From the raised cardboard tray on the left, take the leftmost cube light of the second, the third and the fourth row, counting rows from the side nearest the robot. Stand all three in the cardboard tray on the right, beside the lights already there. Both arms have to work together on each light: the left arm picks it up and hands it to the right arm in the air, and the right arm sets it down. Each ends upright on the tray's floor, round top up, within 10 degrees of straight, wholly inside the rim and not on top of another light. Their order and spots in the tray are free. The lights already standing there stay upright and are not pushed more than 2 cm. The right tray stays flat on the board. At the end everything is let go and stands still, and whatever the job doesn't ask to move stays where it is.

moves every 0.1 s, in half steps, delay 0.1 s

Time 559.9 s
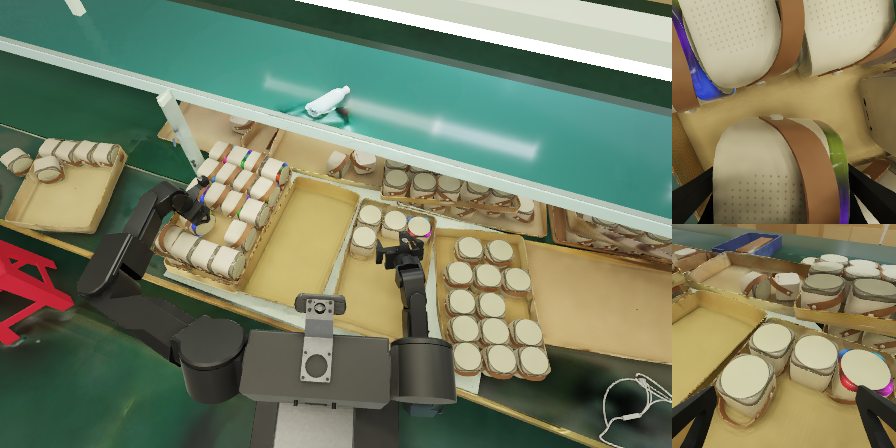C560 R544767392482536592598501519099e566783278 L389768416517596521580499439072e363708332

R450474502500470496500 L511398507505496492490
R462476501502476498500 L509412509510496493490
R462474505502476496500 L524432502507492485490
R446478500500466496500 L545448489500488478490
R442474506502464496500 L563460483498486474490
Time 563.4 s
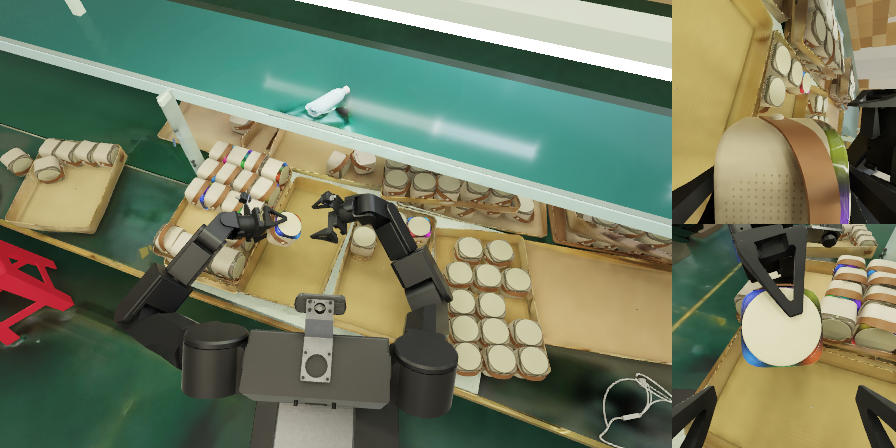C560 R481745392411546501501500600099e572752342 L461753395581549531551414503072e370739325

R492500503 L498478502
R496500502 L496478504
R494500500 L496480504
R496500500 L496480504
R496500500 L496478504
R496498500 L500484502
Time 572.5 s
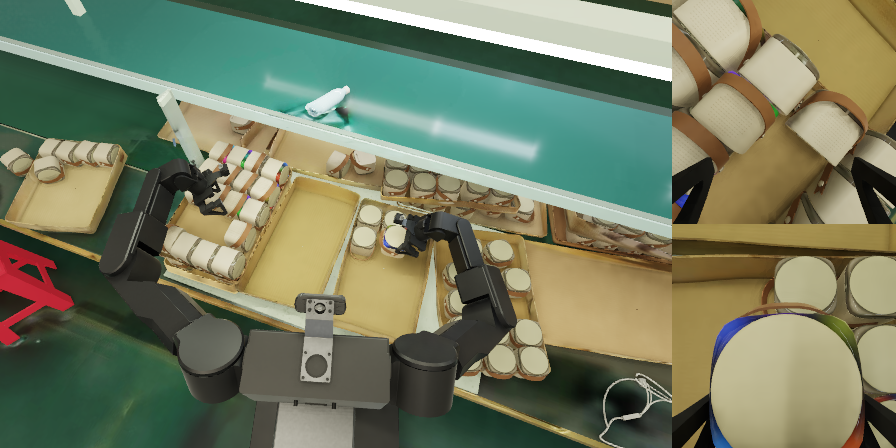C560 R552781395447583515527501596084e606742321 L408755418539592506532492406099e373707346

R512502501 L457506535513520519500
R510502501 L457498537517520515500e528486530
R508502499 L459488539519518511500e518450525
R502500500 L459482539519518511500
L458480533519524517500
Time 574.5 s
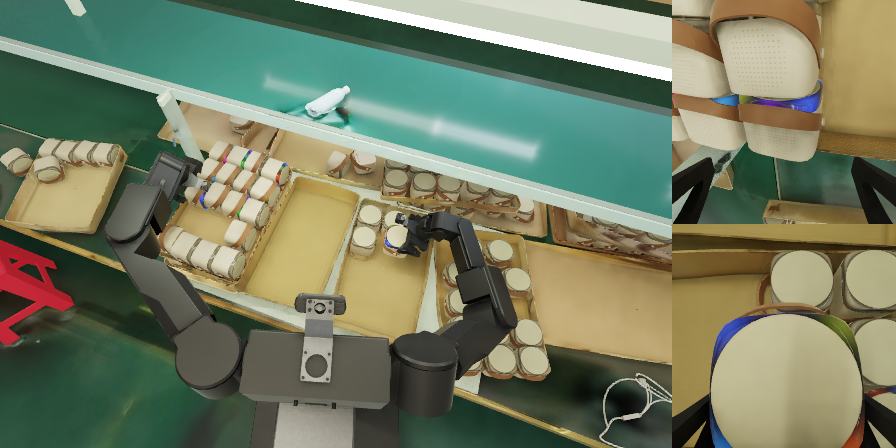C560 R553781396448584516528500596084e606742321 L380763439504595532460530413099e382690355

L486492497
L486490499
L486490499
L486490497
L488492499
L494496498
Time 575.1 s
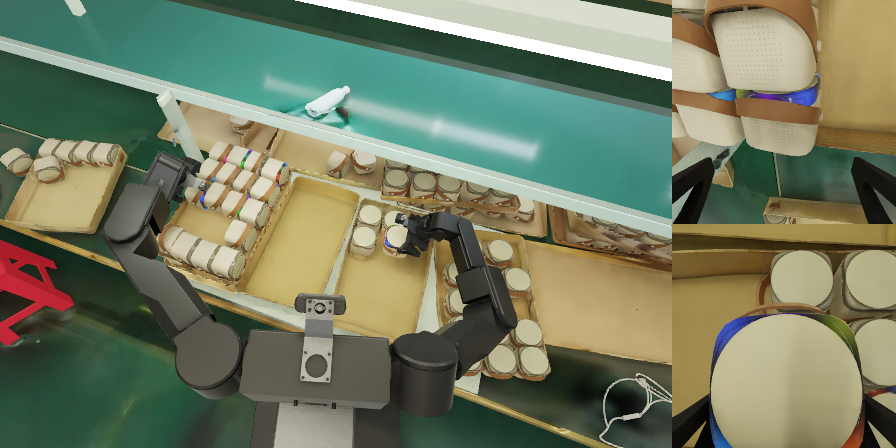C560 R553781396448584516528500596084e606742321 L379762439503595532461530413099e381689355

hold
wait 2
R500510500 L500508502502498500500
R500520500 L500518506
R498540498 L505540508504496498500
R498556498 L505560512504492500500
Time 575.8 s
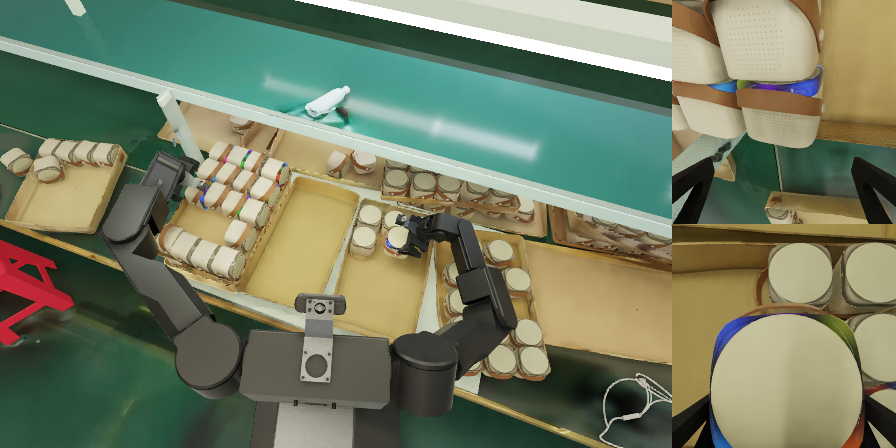C560 R556785396450585517529498596084e605743320 L377762441500593536461533414099e382690355

R490566497496500504490 L509574511500492498500
R482562497496500506490 L513564517500496496500
R484544499496500506490 L511546513502496496500
R490534501 L503540508
R490532501 L503538508
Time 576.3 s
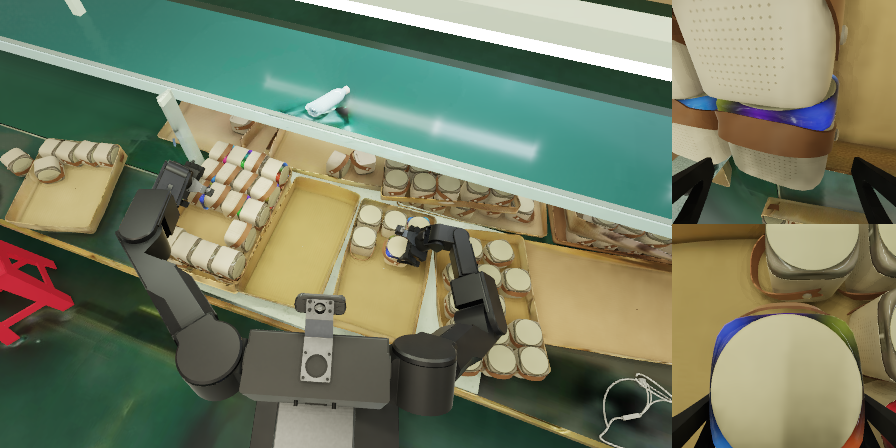C560 R556799394450585516529500596084e602749319 L378774444499593537463534414099e386697359

R486526501e494500506 L507538508
R484520499e499496508 L510532505
R493526492 L504528502
R494518500 L500528500
R494518500 L500530500
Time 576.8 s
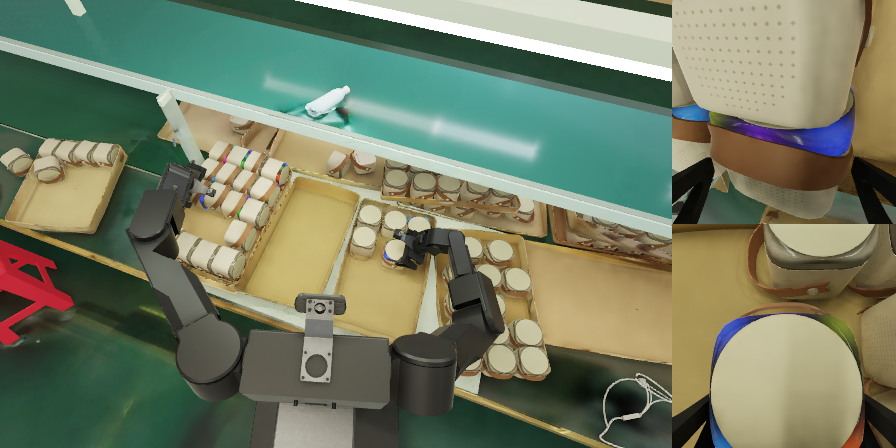C560 R555804395449584516529500596084e601749319 L378778446500592538464536414099e390700361

R494516500 L504530500
R490510499 L504524500
R486510499e501492508 L502524498
R484512499e501492510 L500526498
R494510496 L502526494
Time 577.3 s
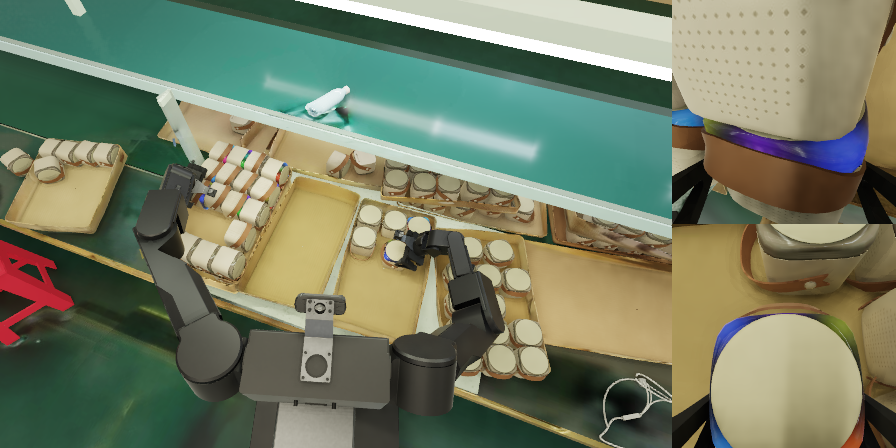C560 R554806395447583516529500596084e601749320 L378780447501592538465536414099e392701363

R494510496 L502520494
R496510496 L502516494
R496510496 L502516494
R496510496 L504516494
R496510496 L504514496
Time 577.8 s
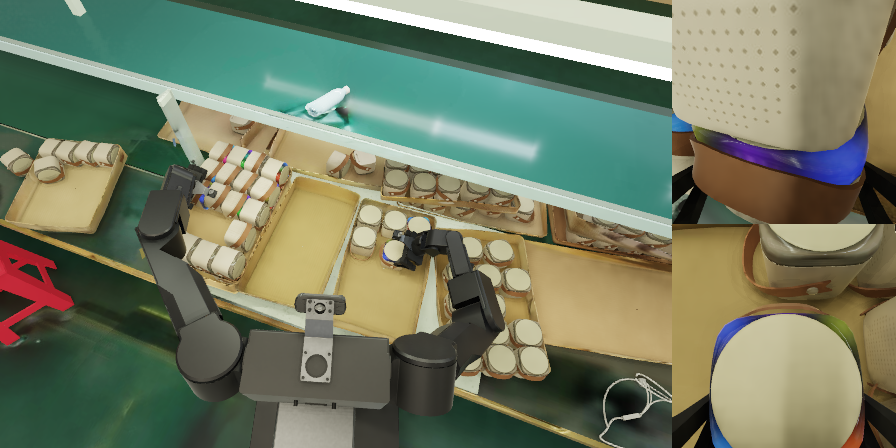C560 R554806395447583516529500596084e601749321 L378782447501593537465535413099e393702363

R500510496 L504508500
R500510496
R502508496
R502508496
R500506496
R500506498
R500504498
R502504498500500498517 L500500500500500500460
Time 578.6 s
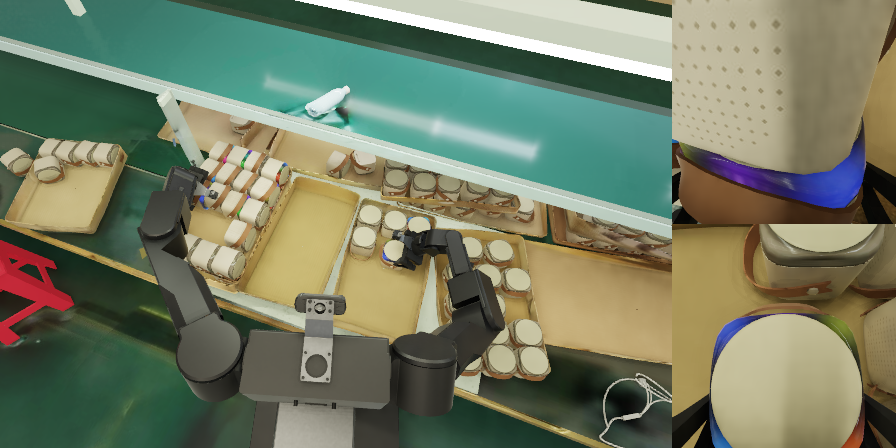C560 R554806395447583516528500596084e601748321 L379783447500593537465535413099e393703363

R500504498500500498517 L500500500500500500460
R498504498500500498516 L500500500500500500460
L500500500500500500460
L500500500500500500460
hold
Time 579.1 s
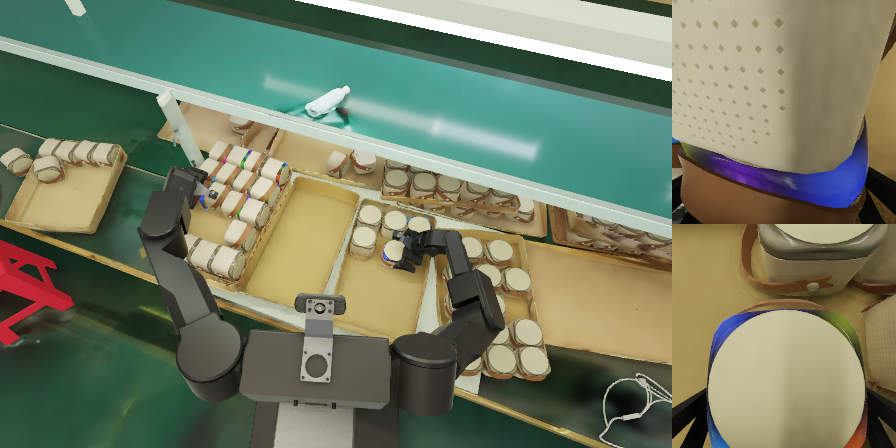C560 R555807395449584516529500596099e601748321 L379783447500593537465535413091e393703363

hold
R500486500 L498492496
R502478500 L498484496
R502454502 L493458490
R508434501 L487434487
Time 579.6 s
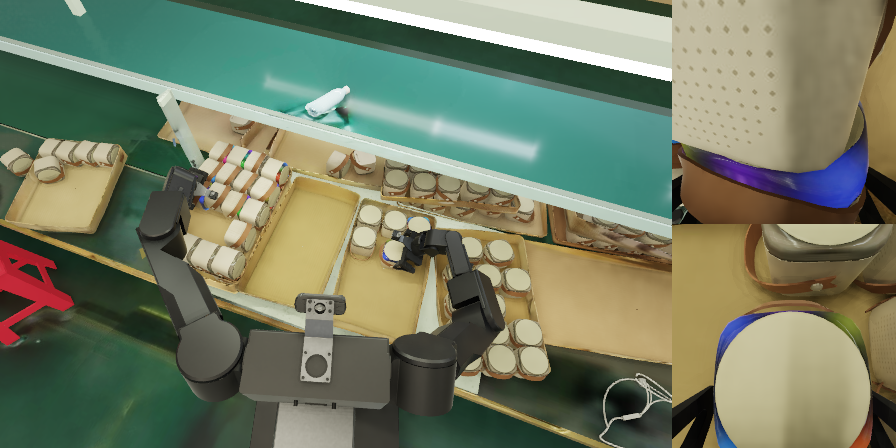C560 R553805394448584514529503596099e602747320 L378782444499594535465532412091e391701361

R514422503 L485400489
R508418503506498502500 L487378493508502497490
R481420507506494506500 L499378490508502495490
R460430505506492506500 L509390483506502494490
R442444500507490508500 L534418477503500488490
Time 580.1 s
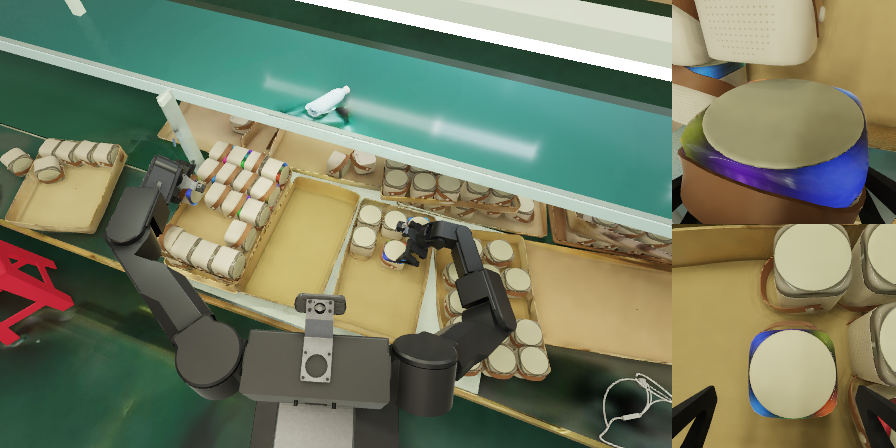C560 R552789394445582514528503596099e606743320 L374761438499594534466532411091e380691354

R434448499505490512500 L554440474502498480490
R446460500505492510500 L553458484505502482490
R450462502507492508500 L557466486505500482490
R440460501505490510500 L564476475502494478490
R430456501505488512500 L570482473502496476490
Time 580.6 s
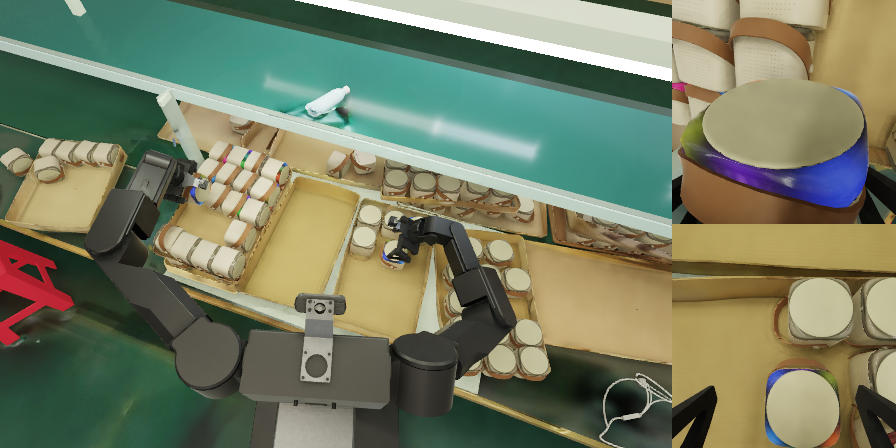C560 R542781393439578513524504597099e605743322 L386754432511594533476535409091e373689347

R432456503507490512500 L570488467500498476490
R434456501505492512500 L568484467502496476490
R434458497505490512500 L566480469502496476490
R434456499507490512500 L562482469500496478490
R434454499505490512500 L564480469500494478490
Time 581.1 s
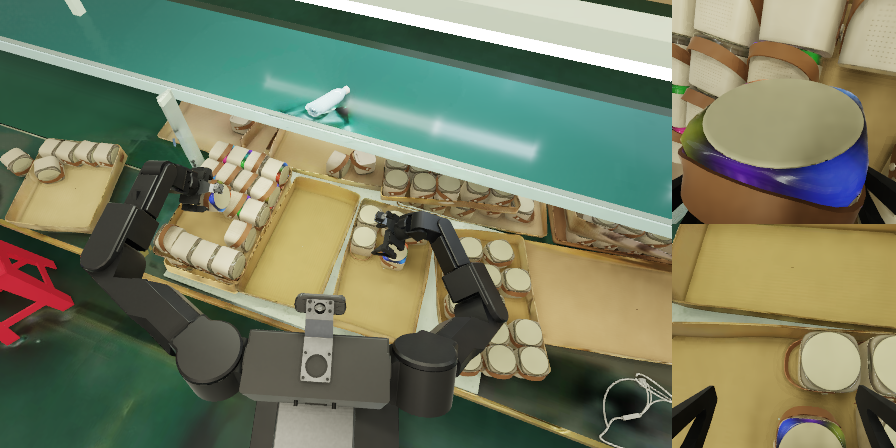C560 R529774394431572511520504598099e601744326 L403756423527591530489534407091e368696341

R436456497505490510500 L562482469502494478490
R434456499505490512500 L560482467502496478490e480502473
R434456497505490514500 L559484463500496478490e482500473
R436456499505490512500 L557488462499496482490
R436454497505490512500 L563490459498496480490
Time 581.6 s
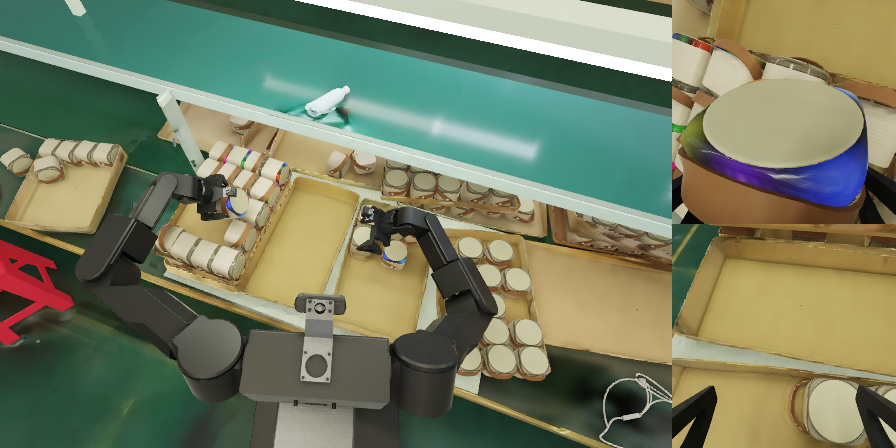C560 R516767394425566508514504599099e595745331 L419754415542585531503533406091e365700337

R436452497505490512500 L567492457498496480490
R437456495505490512500 L565490455498498480490
R437456495505492510500 L567490455498498478490
R435456495505492512500 L567488455498496478490
R435454493507490512500 L565486455498498480490
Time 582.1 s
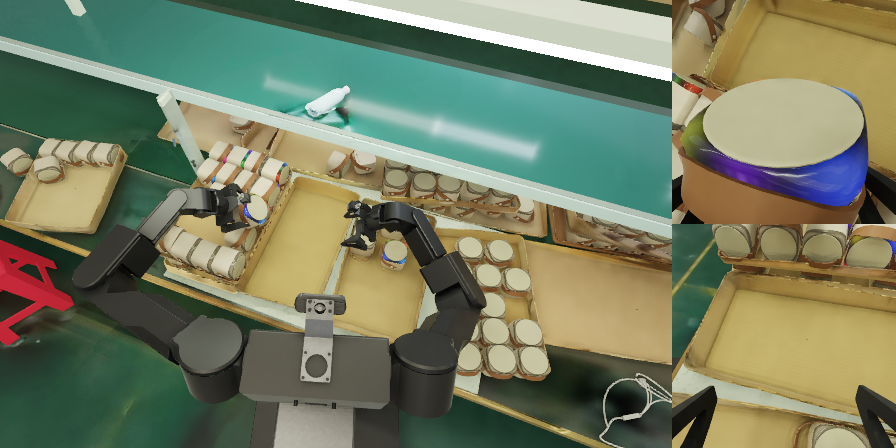C560 R503759394420559506510503599099e589746336 L435755407554577533515529406091e363704333

R437456495505490512500 L567482457498498478490
R437454495505490512500 L569480459498496476490
R439454495505492512500 L567480457500496476490
R460468495503494508500 L542480471501500486490
R467474494502494506500 L536478473501502488490
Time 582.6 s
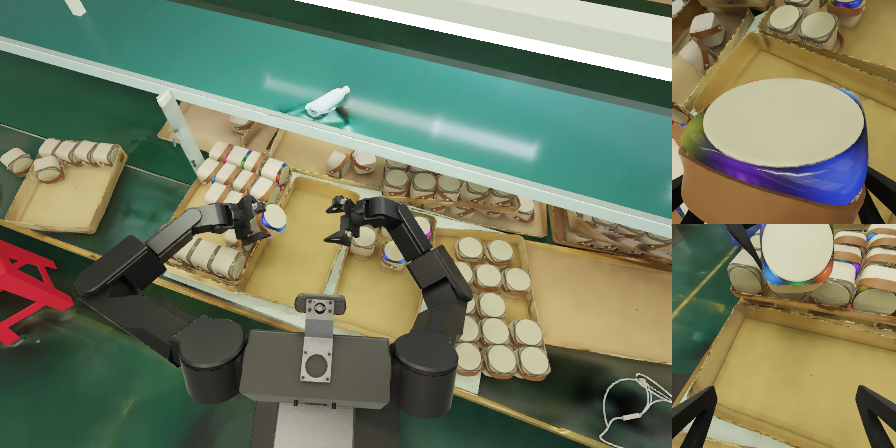C560 R490752393415552503505502600099e582747340 L449757397565569532523522405091e363708332

R468472496502494506500 L537476483501496484490
R462468497503494508500 L542478475499500484490
R466472499503494508500 L538482475501502488490
R474478498502496506500 L535476483503500488490e502520496
R480482500 L531478484501502490490e502518498
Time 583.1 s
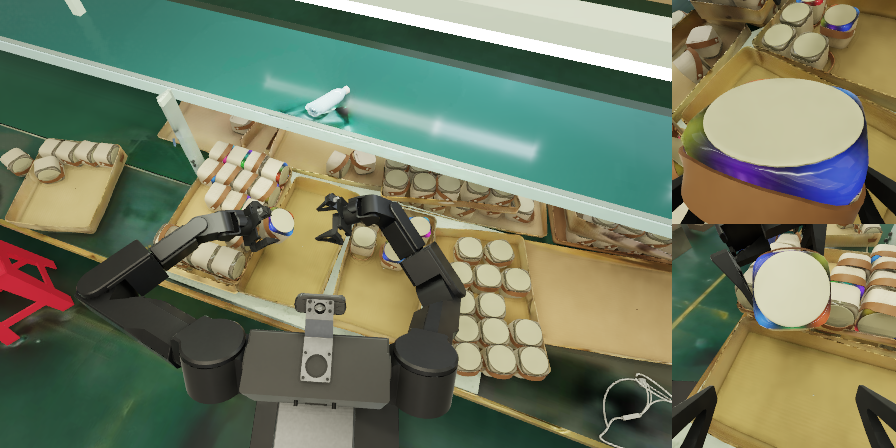C560 R484748392413549501502501600099e578747343 L455756394568564535529520406091e363710331

R482484499 L529480488501502490490
R482484501502496504500 L525478492501500490490
R480482500502496504500 L525478490501500490490
R482486501 L525478486501502492490
R484488501502498502500 L525476488503502492490
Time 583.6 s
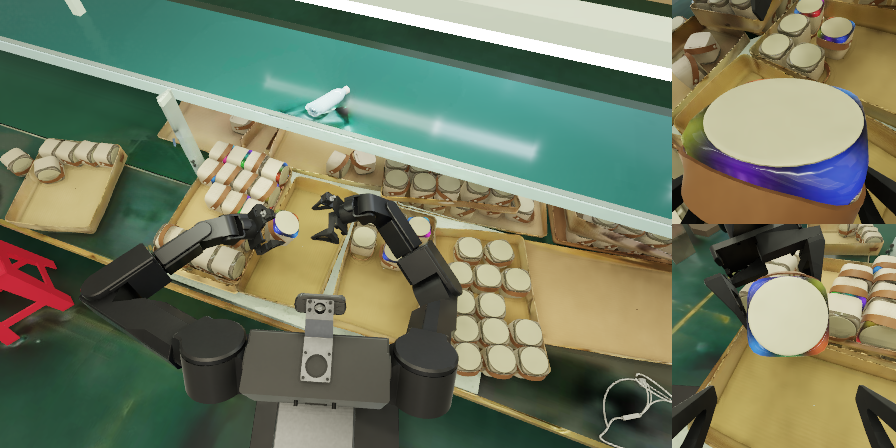C560 R482746392412547500501501600099e576747344 L458756392570562535531517407091e363713331

R488488501 L519476493503502492490
R490490503 L516478495504504494490
R494492502 L510480497
R494492502 L510480499
R494494502 L510480499
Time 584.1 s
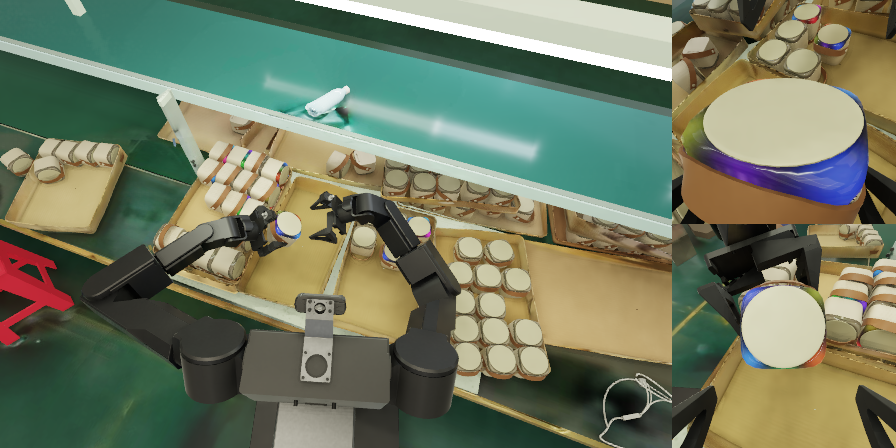C560 R481746392411546500500501600099e576747344 L460756392571561535531517407091e363714331

R494494502 L510480499
R496496502 L508484499
L506488500
L502494500
L502496498
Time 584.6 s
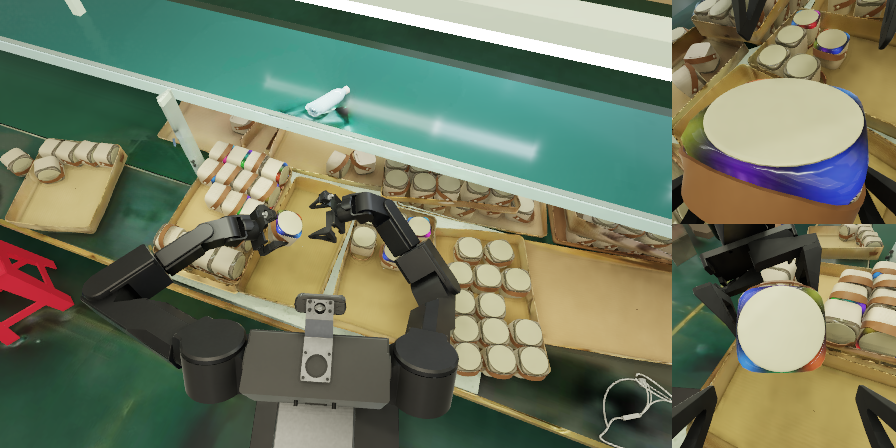C560 R480745392411546500500500600099e575747345 L461754392573559535531518407091e363714331

hold
hold
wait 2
R490502499
R482504495
R465512493
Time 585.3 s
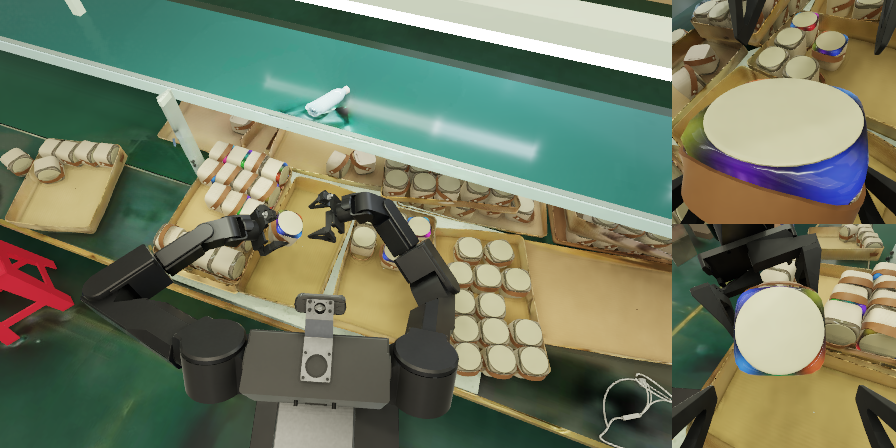C560 R478745392411546500499500600099e574747345 L461754391573559535531518406091e363714331

R459518491
R463516491
R473522492
R480524498
R482520497
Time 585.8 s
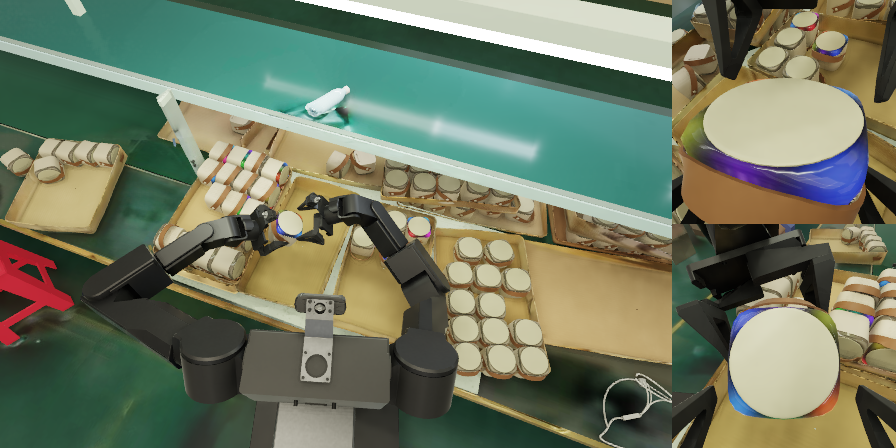C560 R470747391411546500499498600099e568749346 L461754391573559535531518406091e363714331

R482516495
R486516497
R492516497
R492518499
R490518499
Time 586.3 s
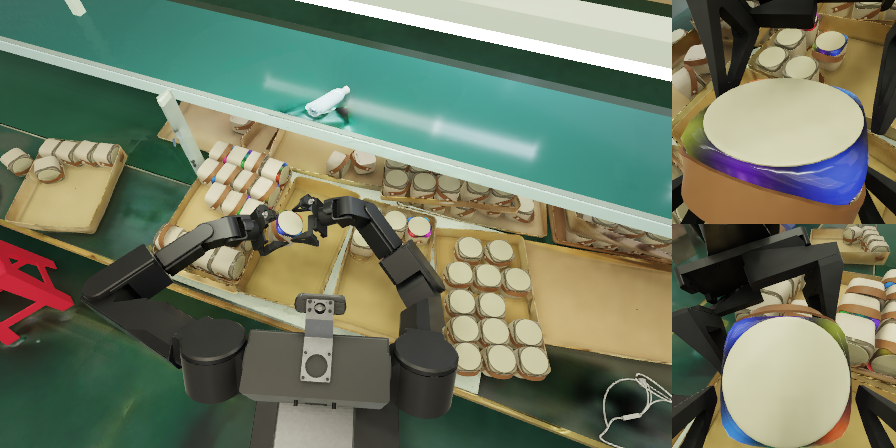C560 R467748391411546500499499600099e565750347 L461754391573559535531518406091e363714331

R488516497
R492514497
R498512498
R502512500
R502512498
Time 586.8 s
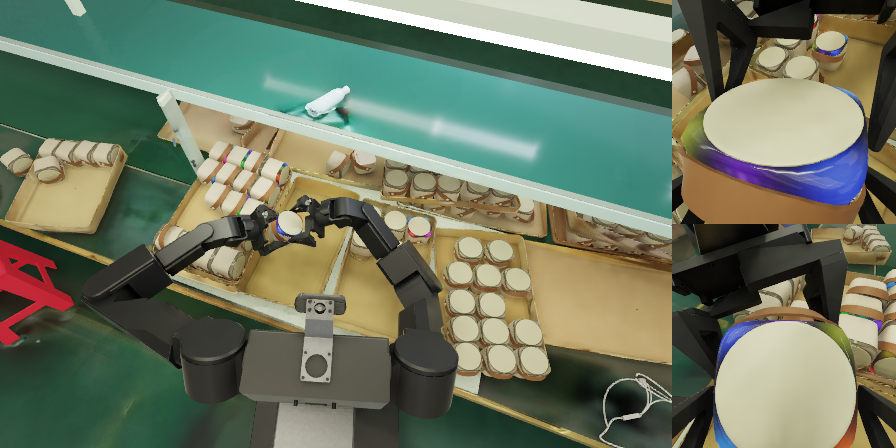C560 R465749391411546499499499600099e564750347 L461754391573559535531518406091e363714331

R502512498
R502508500
hold
hold
hold
R502500500500500500460
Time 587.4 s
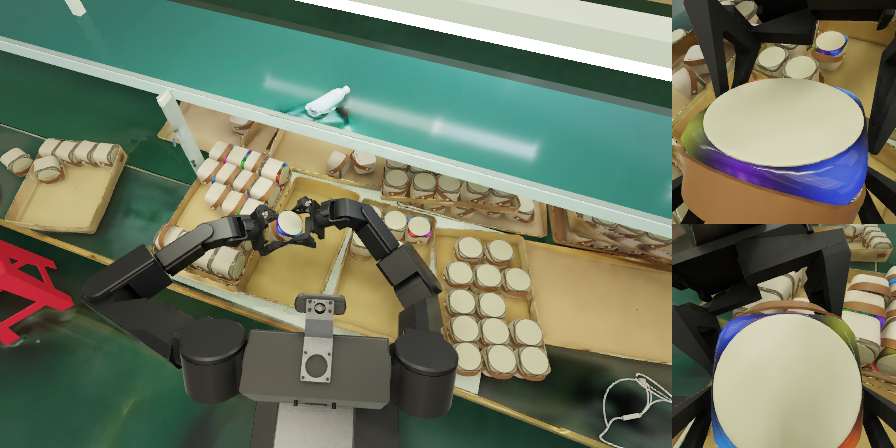C560 R465750391411546499499500600099e564751346 L461754391573559535531518406091e363714331

R502500500500500500460
R502500500500500500460
R502500500500500500460
R502500500500500500460
R500500500500500500460
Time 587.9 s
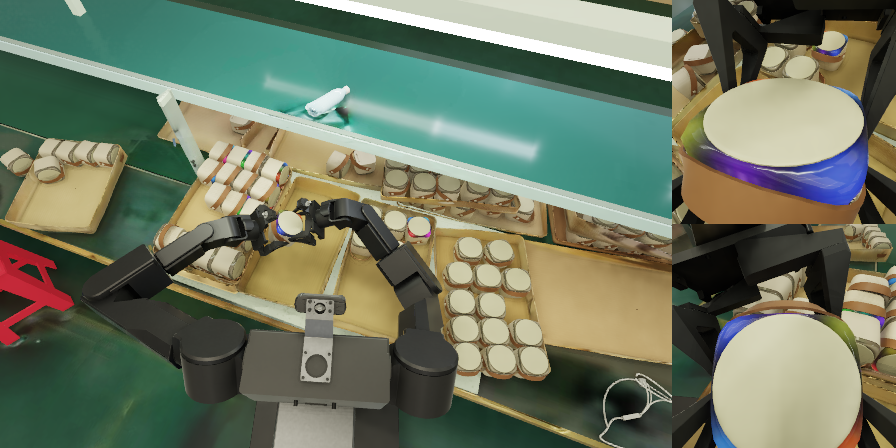C560 R465750391411546499499500600084e564751346 L461754391573559535531518406091e363714331

L500500502500500500514
L500500502500500500510
L500500502500498500509
hold
R500496500 L500504498
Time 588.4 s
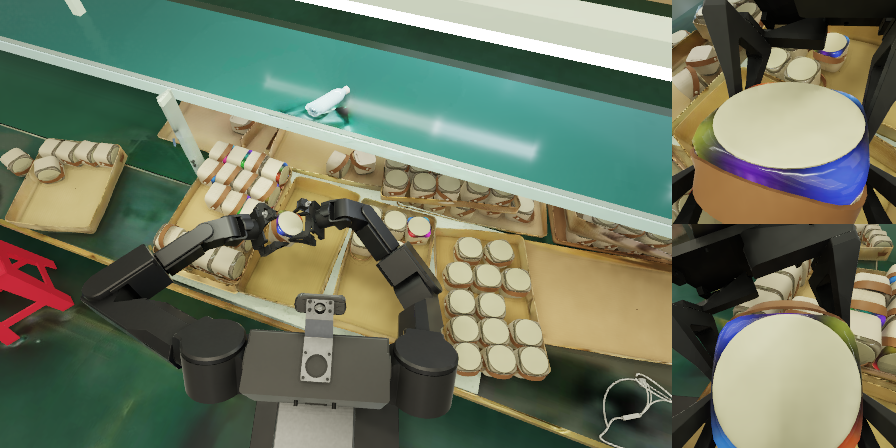C560 R465751391411546499499500600084e564751346 L461753392573558536531518407099e363713330

R500496500 L500504498
R500496500 L500504500
L498502498
R502500500 L496500498
R512508505 L483490491
R521516510 L469480486
R543530509500504494490 L450476498500492500500
R567542509497510490490 L443470514500486498500
R552532504497508492490 L463480513500490500500
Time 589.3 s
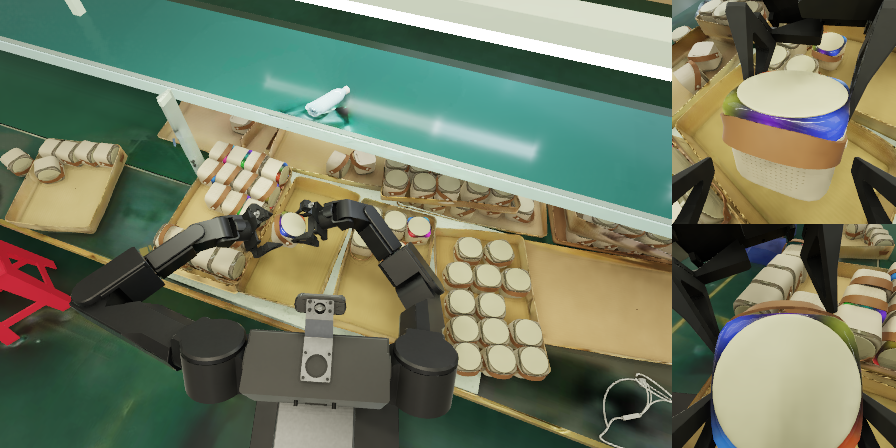C560 R471756392413549500501501600084e567751344 L454749390572558537535515407099e360710326

R545520491499506492490 L468492526502484500484
R549512480503506488490 L467500539500478496484
R554510472503506488490 L461504541496476496492
R566520473501508486490 L451512546494472498489
R564524471499508486490 L451516548496472498489
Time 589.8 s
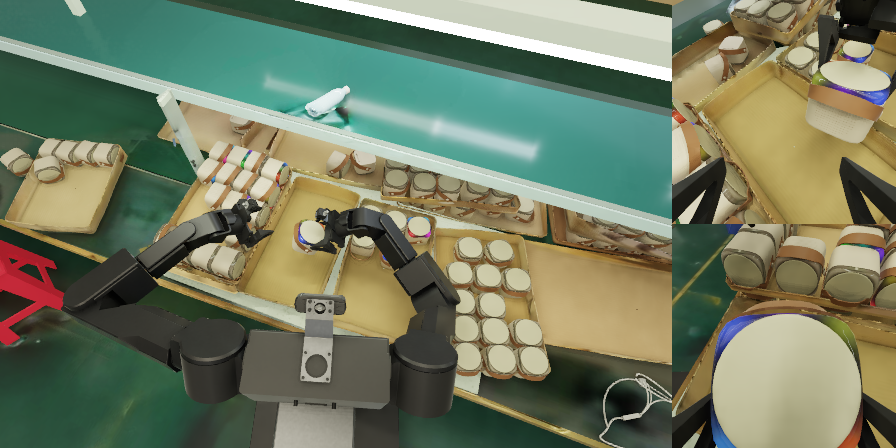C560 R485765389420560506509502600084e578753338 L447747398568556548550513414077e358708324

R560516469499506488490 L453520546494472496494
R535500479502502494490 L468516528496482498500
R537504481502504494490 L468514528496484498488
R548512476501508490490 L463514537496478496488
R564518471501508484490 L455518547494472496494
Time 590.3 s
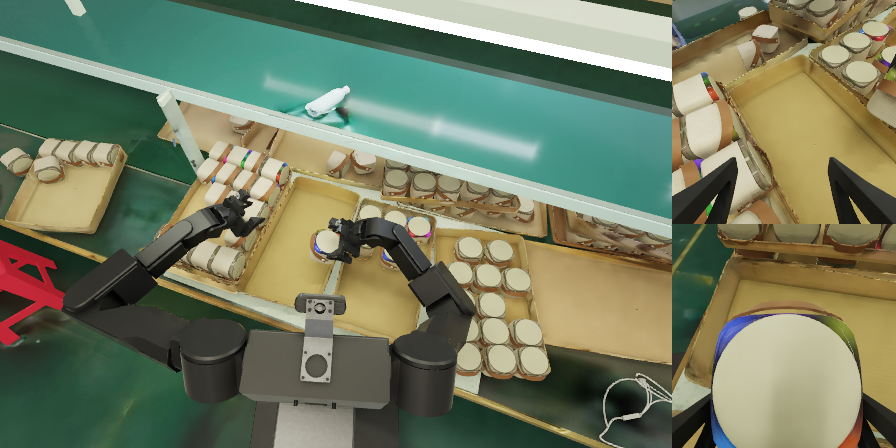C560 R497770384427568509515503599084e587754330 L439748407559556558565510425058e358709323

R545514483501504490490 L474516528496484498500e504520502
R537508485501504492490 L480516528496484498488e506522504
R549512480501508488490 L473518538496478496488
R558518474501508486490 L463516545496474496494
R547516482501506488490 L474514528496484496500
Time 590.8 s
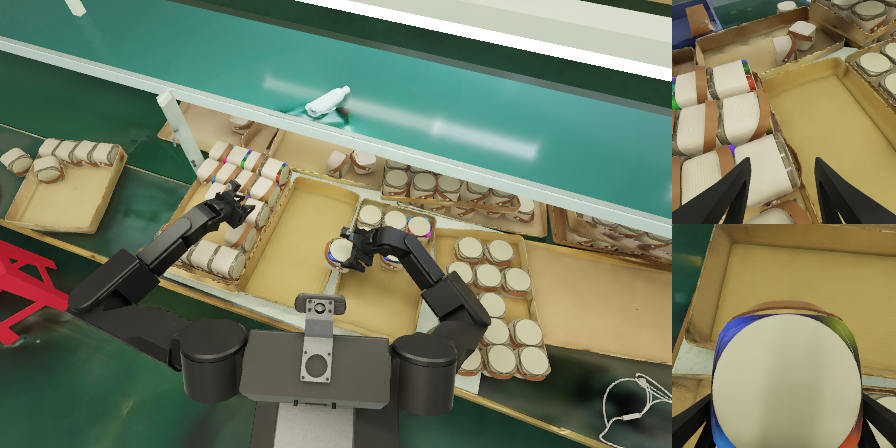C560 R510778379437577511522503598084e595753323 L432749416549555567578506438045e359712324

R541510485501506490490 L474516530496484496488
R549510482503506488490 L463520543494474494488
R547510478503506488490 L465520543494474494494
R545514483499506488490 L463520545494474494489
R525502488502502494490 L454518554494468494488
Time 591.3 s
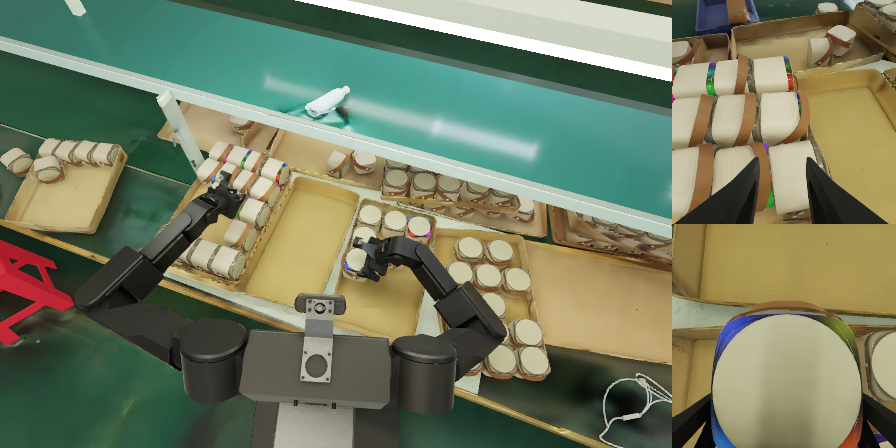C560 R522784375447584513528503596084e602751316 L424751425538556574588501453028e361714327

R514494493 L463514545496476496494
R508492497 L467512543496476494489
R504492500e510486501 L456510555495468492489
R502492500e510486503 L467504547498476494494
R504496496 L465504547496476496491e522524522
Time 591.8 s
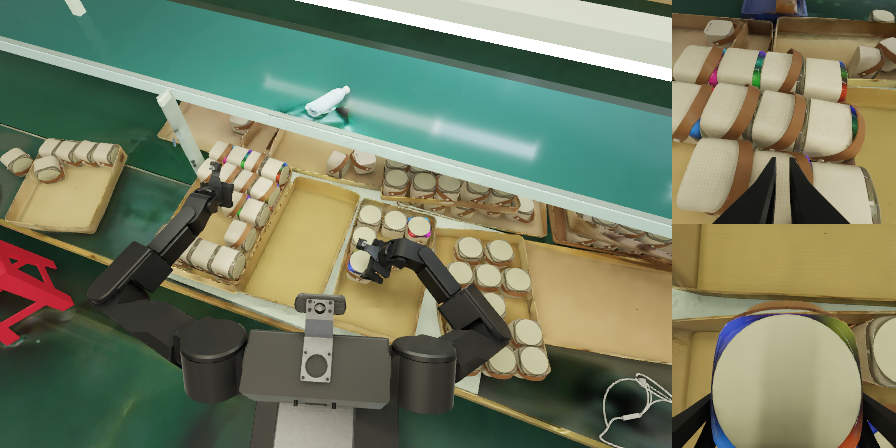C560 R523785374448584514529502596084e603750314 L416755436523558578597495475009e365718332

R500488502 L452508554496470494491e528526528
R498486502 L464508549500476494500
R498490500 L463518543496474496500
R500496500 L450512554496468496500
L463508547498476496500
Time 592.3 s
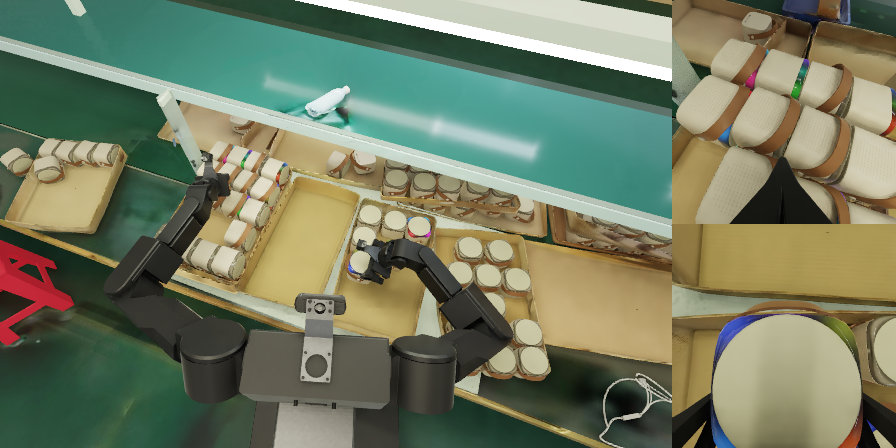C560 R523783374448584514528501596084e604749314 L406757447508560580599489498000e371722338

L461512547496474496500
L451514548496470496500
L459510547498474496500
L467510537498480498500
L466510531498480500500
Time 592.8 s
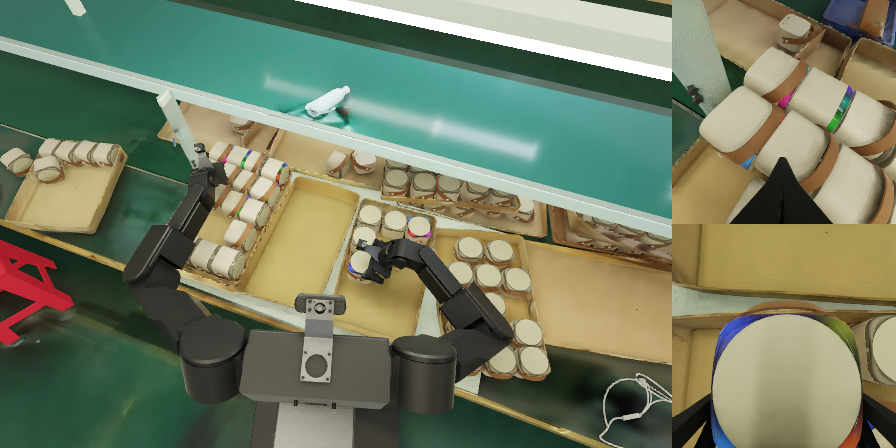C560 R523783374448584515528501596084e604749314 L399760456495562578597486518000e378723346

L468506528498482498500
L478506524498486498500
Re506490504 L479504520498488498500
Re506490504 L485504513498492500500
L485502513500492500500
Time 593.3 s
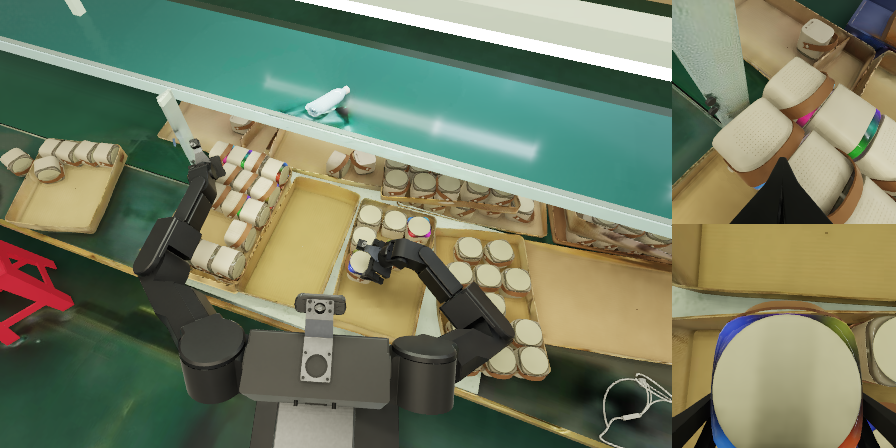C560 R523783374448584515528501596084e605748315 L394761461488564576595485528000e383723351

L487504513500492500500
L487504515498490500500
L487502515498490500500
L491500511
L492502503
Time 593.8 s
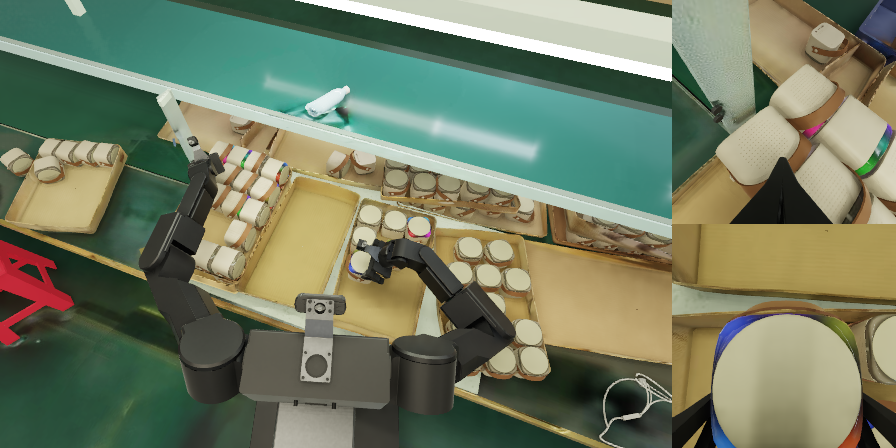C560 R523783374448584515528501596084e605748315 L393762464485565575593484533000e386722353

L492502501
L494502500
L494502500
L494502500
L496502500
hold
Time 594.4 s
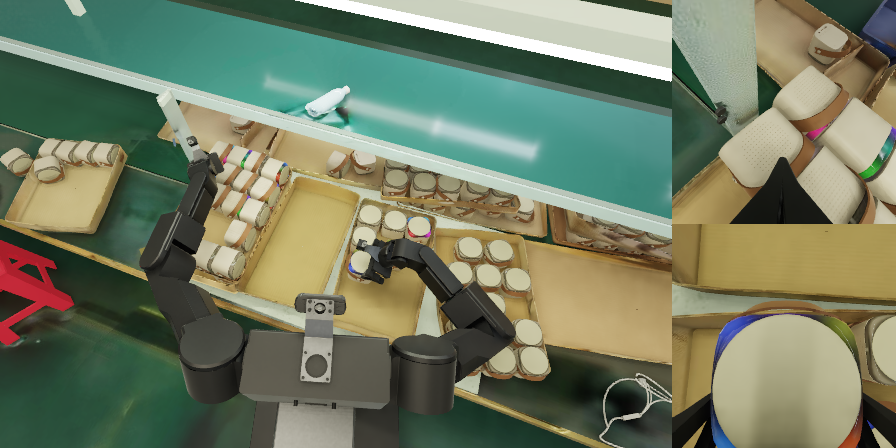C560 R523783374448584515528501596084e605748315 L391762464483565574593485534000e386722354

hold
hold
hold
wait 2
R500508500 L501504508502500500500
R500514500 L499508514504500500500
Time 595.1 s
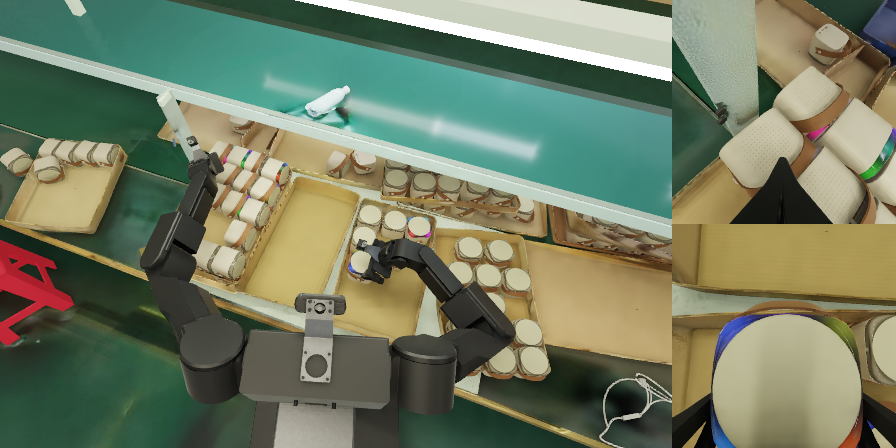C560 R523783374447584515528501596084e605748314 L391762464483564575593485534000e388722355

R502534500 L500516530506500502500
R502548502 L499520542508500501500
R506564500496504496490 L495526544508498501500
R504570502494504498490 L489530541508496501500
R496566500494502500490 L482534525502494502500
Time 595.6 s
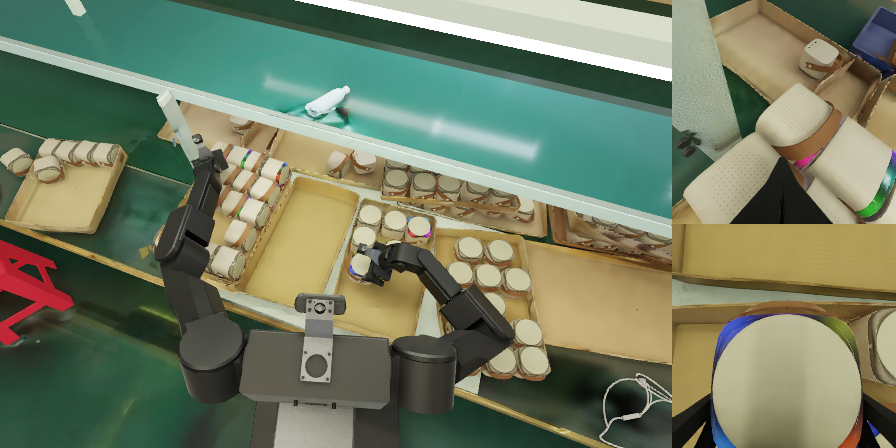C560 R524791375448584517528498596084e604750313 L393766475484556581594483530000e395722360

R498560502 L481530511
R500544500 L484518505500496500500
R502538500 L488514501
R500534500 L494514498
R500536498 L498514500
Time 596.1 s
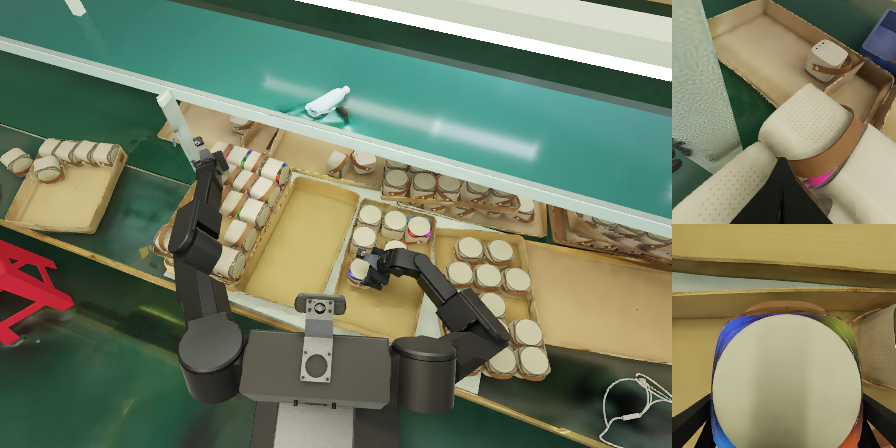C560 R524799375448584517529498596084e602752313 L391772476481556581593483533000e402721364

R498530498 L502510500
R498526498 L498512496
R498526498 L498516494
R500528498 L495518492
R500526496 L495518492
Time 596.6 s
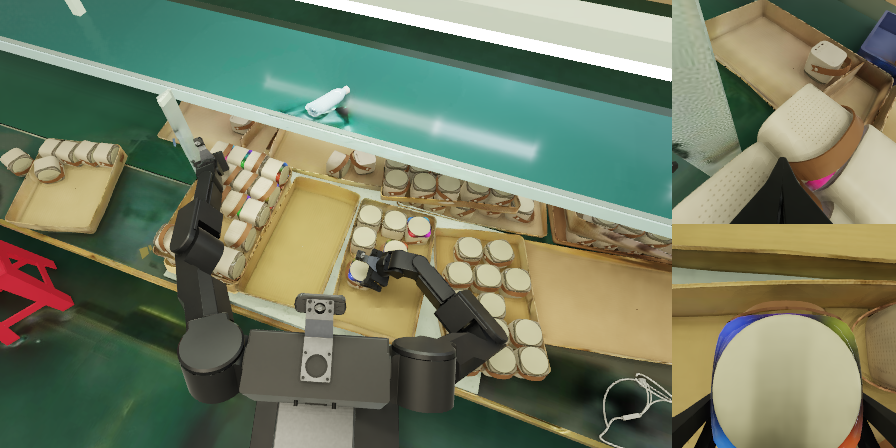C560 R524803375448584517529498596084e601753312 L391772477482555582593483532000e403721365

R500522498 L495520490
R498520498 L495522488
R498518498 L495522490
R498516496 L495522488
R498514496 L493520488
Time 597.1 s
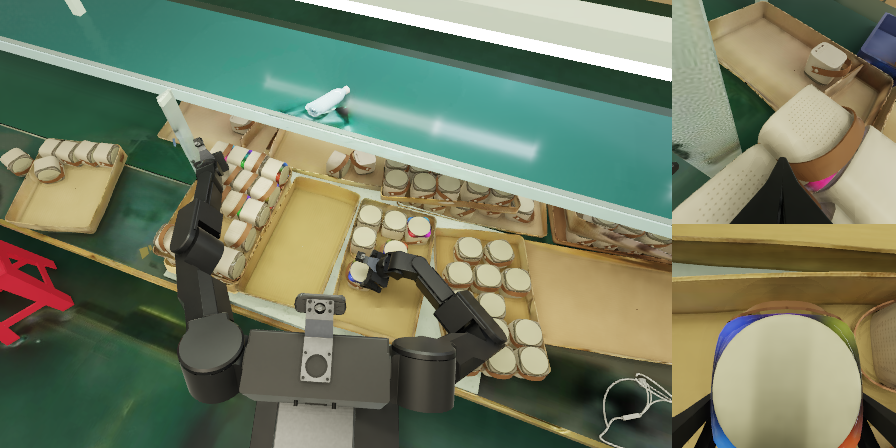C560 R524805375449584517529498596084e601754312 L391772477482554582593483532000e403721364

R498514496 L495520490
R500510498 L495522490
R502506500 L495520490
L495520490
L495520490
L495518490
L495518490
L497518492
